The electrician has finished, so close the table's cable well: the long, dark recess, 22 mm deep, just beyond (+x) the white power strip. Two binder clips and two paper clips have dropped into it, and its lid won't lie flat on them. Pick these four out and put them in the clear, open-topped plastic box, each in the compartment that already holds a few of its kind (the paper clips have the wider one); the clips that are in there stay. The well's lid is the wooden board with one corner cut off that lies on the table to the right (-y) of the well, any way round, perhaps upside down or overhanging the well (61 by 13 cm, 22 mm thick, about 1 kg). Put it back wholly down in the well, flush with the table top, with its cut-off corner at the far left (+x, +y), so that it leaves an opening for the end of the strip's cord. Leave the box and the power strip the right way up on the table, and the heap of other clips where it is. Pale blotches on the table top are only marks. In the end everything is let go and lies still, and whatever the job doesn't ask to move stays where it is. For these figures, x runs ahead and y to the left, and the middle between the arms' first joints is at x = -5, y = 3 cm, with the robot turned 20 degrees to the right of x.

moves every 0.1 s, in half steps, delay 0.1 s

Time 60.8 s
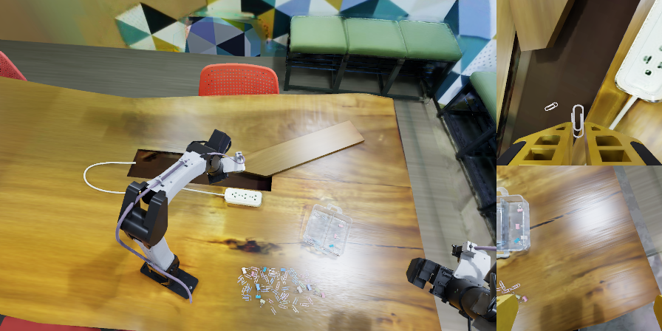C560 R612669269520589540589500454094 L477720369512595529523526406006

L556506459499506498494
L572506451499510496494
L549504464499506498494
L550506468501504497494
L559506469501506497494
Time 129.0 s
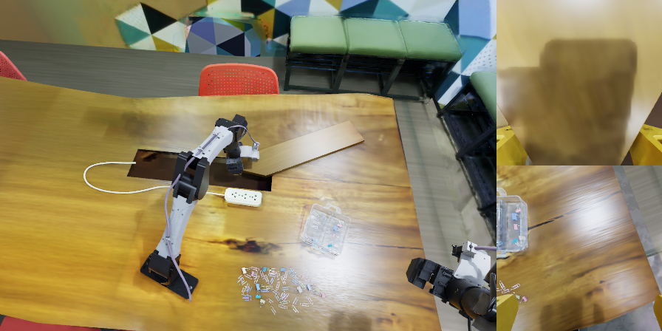C560 R612669269521589540589500454094 L491743392513599498503497400066

L432420500503502509490
L413408501504504511490
L401404507507506508490
L399404520515508505490
L421412521517506500490
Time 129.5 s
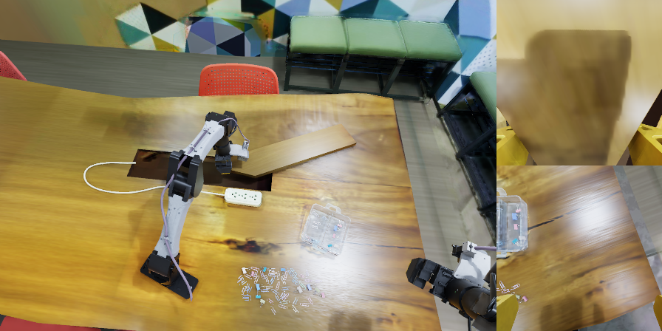C560 R612669269521589540589500454094 L477738390506599490501490401065

L423424516515506499490
L424434512511506496490
L434442506509504497490
L426450507511506496490
L422456508511508496490
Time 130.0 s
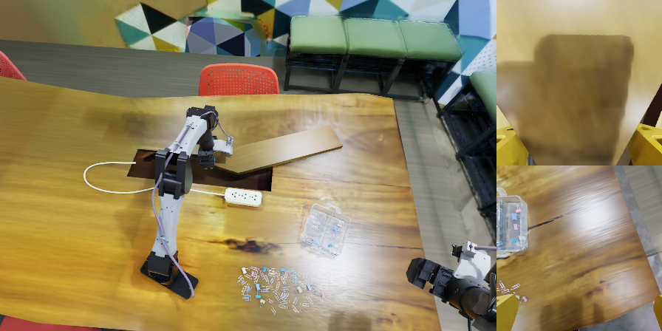C560 R612669269521589540589500454094 L461735394505600491497492400065

L431456507511508496490
L430468512513508493490
L437476514513508493490
L445480513512508492490
L463470509513506493490
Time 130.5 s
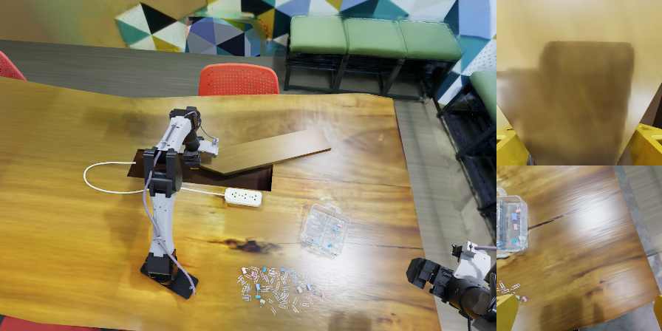C560 R612669269521589540589500454094 L447738396507599492493492401064

L473476507511506494490
L482480508511506494490
L484482510511506494490
L482484510510506492490
L485484512510506492490
